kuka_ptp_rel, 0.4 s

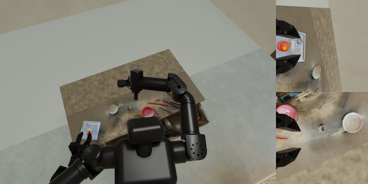R joints -100 -6 101 -80 -46 73 50, 483 11 118, 1 0 -100, 100 -8 1, 45. L joints 99 49 27 -129 41 -35 14, 220 386 92, 90 -8 -42, -9 -100 0, 45. Camera -120 29 1254, 49 -3 -87, -7 -100 -1

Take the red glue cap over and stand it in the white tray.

END
